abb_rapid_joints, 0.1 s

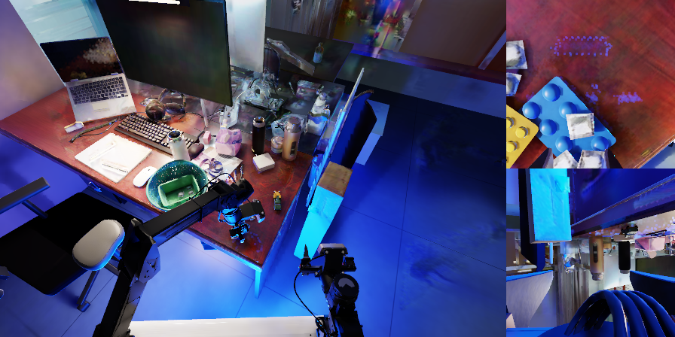R joints -3 3 0 -11 -3 1, 238 -301 88, 96 1 -27, 0 100 4, 88. L joints -43 129 113 -64 5 30, 337 -39 47, 4 -18 -98, -96 -27 1, 31. Camera -58 -69 839, 65 -3 -76, -3 -100 1
T_ROB_R: MoveAbsJ [-2.6,2.7,0.0,-10.8,-3.1,1.1], vmax, fine, tool0;
T_ROB_R: g_MoveTo 87.8;
T_ROB_L: MoveAbsJ [-43.0,129.2,113.0,-64.2,4.9,30.5], vmax, fine, tool0;
T_ROB_L: g_MoveTo 30.6;

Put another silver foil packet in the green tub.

T_ROB_L: MoveAbsJ [-43.0,130.2,112.6,-62.9,4.9,30.8], vmax, fine, tool0;
T_ROB_L: g_MoveTo 31.1;
